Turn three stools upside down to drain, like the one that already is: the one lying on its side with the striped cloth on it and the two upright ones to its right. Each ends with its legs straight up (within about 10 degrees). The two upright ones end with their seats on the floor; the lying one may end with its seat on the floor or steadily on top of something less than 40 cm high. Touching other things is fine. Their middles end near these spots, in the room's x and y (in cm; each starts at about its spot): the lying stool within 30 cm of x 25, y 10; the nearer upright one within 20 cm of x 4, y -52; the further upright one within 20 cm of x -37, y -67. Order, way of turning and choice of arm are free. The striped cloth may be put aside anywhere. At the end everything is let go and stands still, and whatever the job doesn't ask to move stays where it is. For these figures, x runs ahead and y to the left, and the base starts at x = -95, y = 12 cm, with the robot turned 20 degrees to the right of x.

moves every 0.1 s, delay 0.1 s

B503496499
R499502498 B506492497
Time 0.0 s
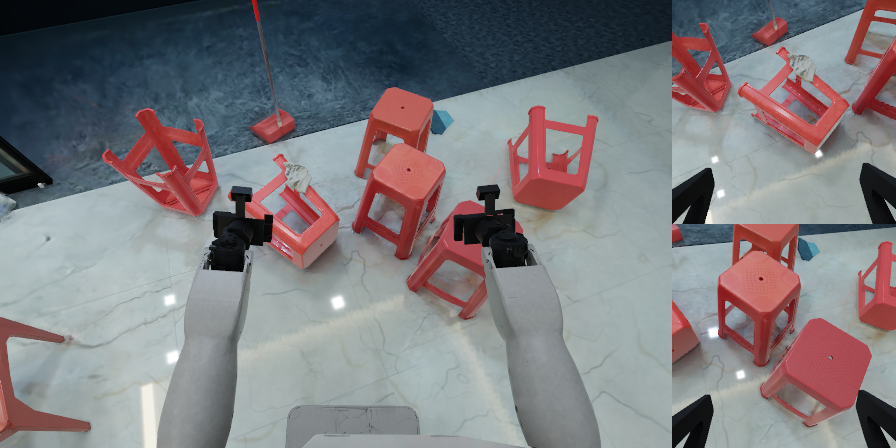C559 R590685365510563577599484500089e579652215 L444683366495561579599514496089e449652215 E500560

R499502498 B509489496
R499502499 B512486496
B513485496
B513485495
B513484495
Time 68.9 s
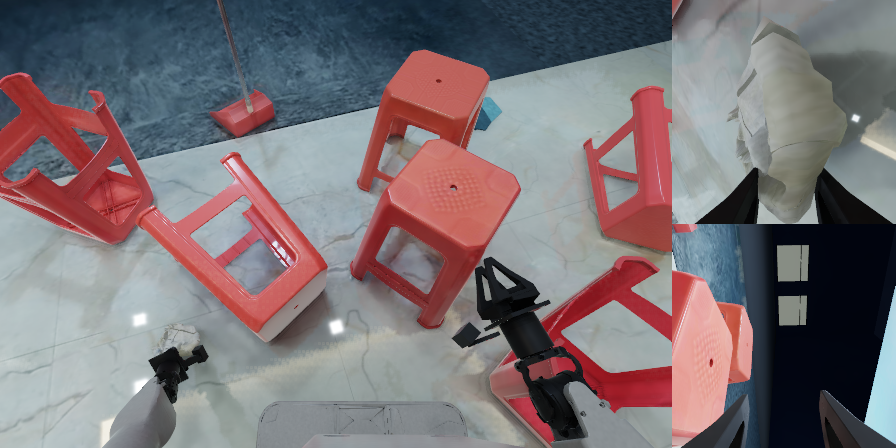C560 R564634307467500594500400500044e614622152 L375770289470576557536564432032e421642199 E500560

L503508495
L504508495498501499500
L504507495
L504507496498501499500
L502505497
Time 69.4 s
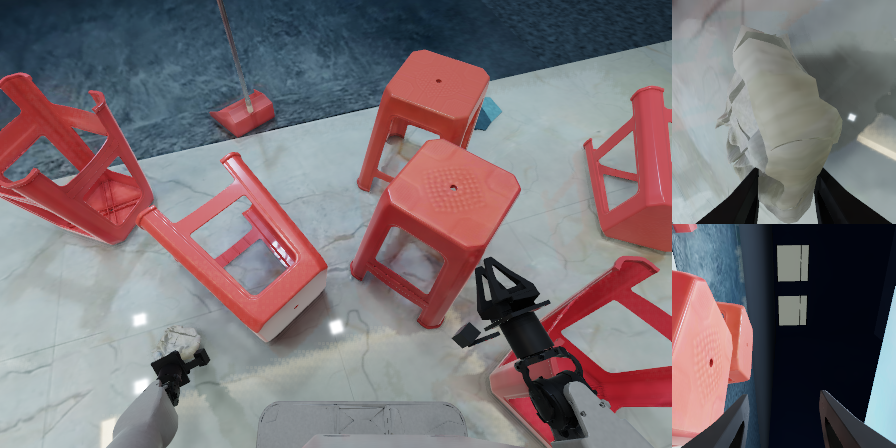C560 R564634307467500594500400500044e614622152 L377773287471578556536563431032e422642200 E500560

L501503499
hold
hold
hold
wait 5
L500501500500500500531
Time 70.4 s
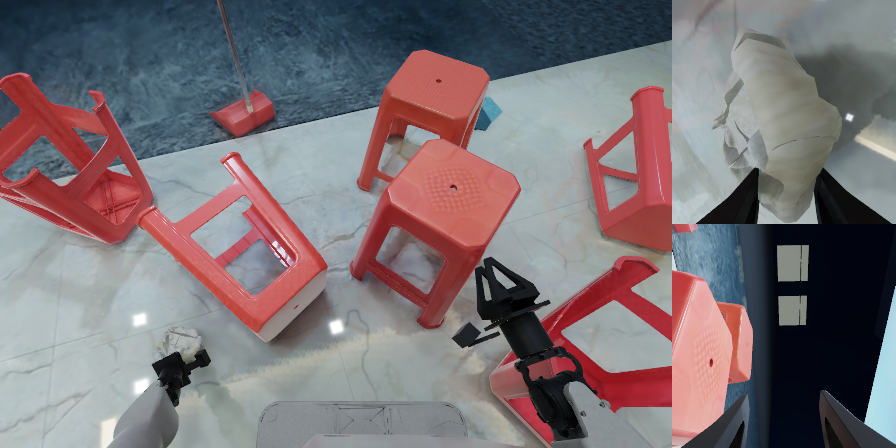C560 R564634307467500594500400500044e614622152 L377774287472578555536562430032e422643200 E500560

L500501500500500500531
L500501500500500500519
hold
hold
hold
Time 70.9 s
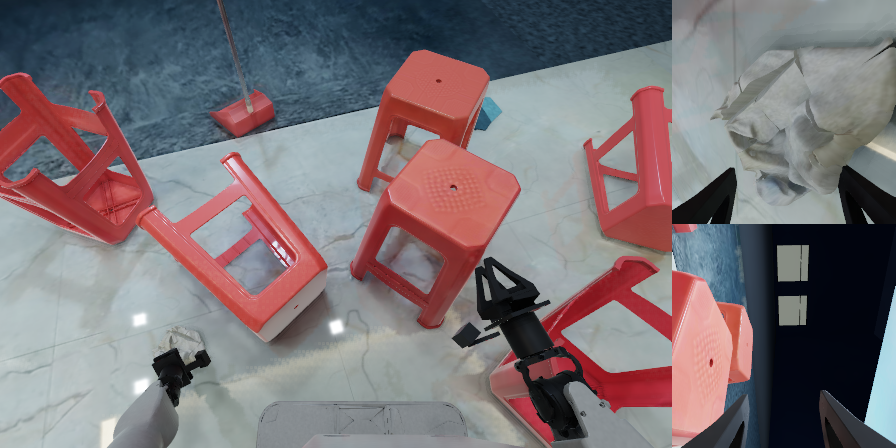C560 R564634307467500594500400500044e614622152 L377774287472579555536562430061e422642200 E500560

hold
L502487497500500500528
L504473493500500500528
L504463488500500500515
L498473485
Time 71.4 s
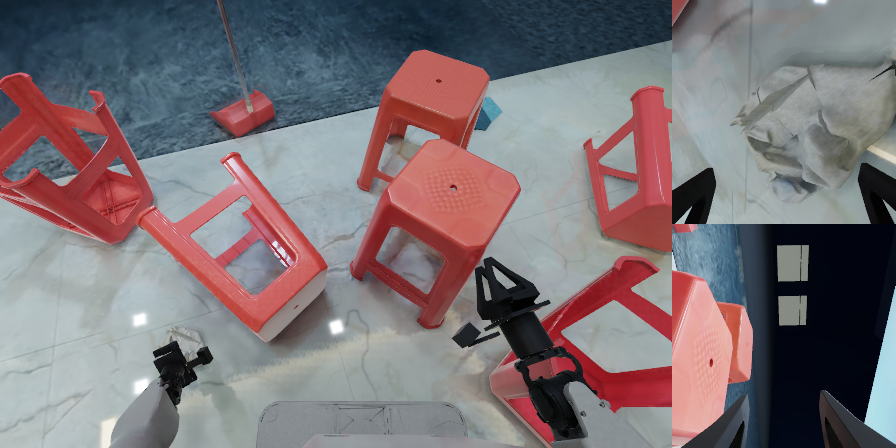C560 R564634307467500594500400500044e614622152 L380767288473578556537562431088e420641193 E500560

L499469485498500500500
L501477492
L503464504496502498500
L499454508491502497500
L495442523490504496500
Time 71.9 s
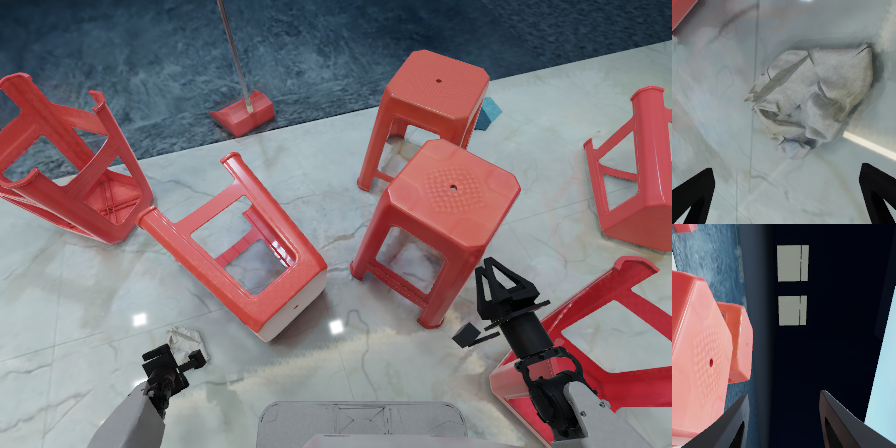C560 R564634307467500594500400500044e614622152 L382750283477585547538553424088e410632181 E500560

L490444531488505496500
L491447536486505496500
L492446540486505495500
L493447544488504495500
L493448545489504496500
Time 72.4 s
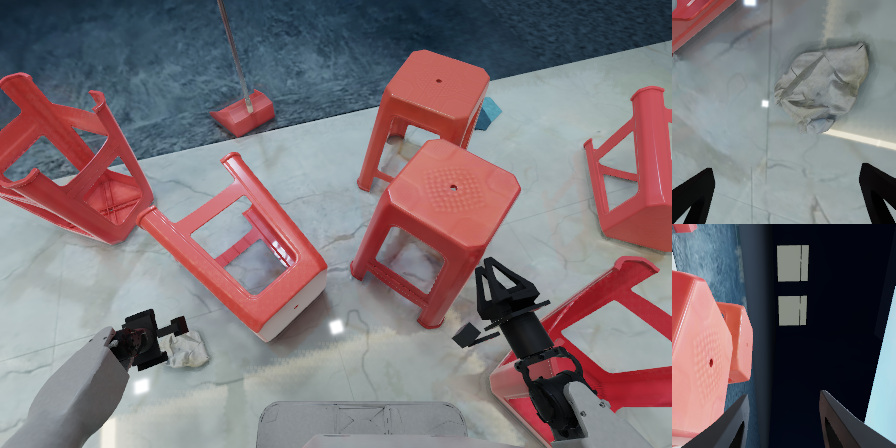C560 R564634307467500594500400500044e614622152 L379725298489596524536527411088e392622189 E500560

L498454544490502496500e476486545
L499469533495500498500e486491531
L500472531496500498500
L503482519495500498500
L505480526496498498500
